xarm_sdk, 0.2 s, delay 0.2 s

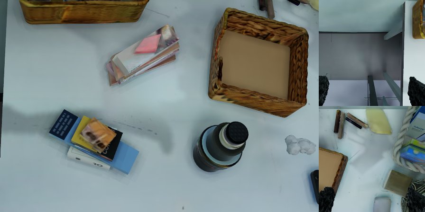R 276 -441 309, 46 2 -89, 2 -100 -1, 77. L 274 438 309, 46 -1 -89, -1 -100 0, 84. Camera -123 198 733, 37 -25 -89, -10 -97 23
right.set_servo_cartesian([276.0, -440.7, 309.1, -179.4, -27.4, 0.8])
right.set_gripper_position(694)
left.set_servo_cartesian([274.0, 438.0, 309.4, 179.9, -27.1, -0.8])
left.set_gripper_position(762)

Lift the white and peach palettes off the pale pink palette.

right.set_servo_cartesian([272.5, -387.9, 276.5, -180.0, -27.2, 21.9])
right.set_gripper_position(691)
left.set_servo_cartesian([272.0, 346.9, 280.5, 179.6, -26.3, -13.7])
left.set_gripper_position(756)
